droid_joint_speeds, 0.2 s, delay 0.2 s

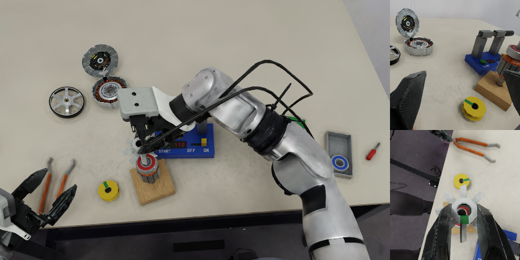R joints -83 -25 42 25 26 48 70, 328 60 200, -2 75 -66, 100 3 0, 25. L joints -45 81 -92 21 -112 -38 -56, 325 231 132, 70 -71 -8, -69 -70 18, 76. Camera 60 31 687, 48 -12 -87, -25 -97 0

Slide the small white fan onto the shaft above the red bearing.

[0.13, -0.03, 0.01, -0.10, 0.00, -0.03, -0.04, 1.00, -0.01, 0.00, 0.00, -0.01, 0.00, 0.01, 0.01, 0.07]
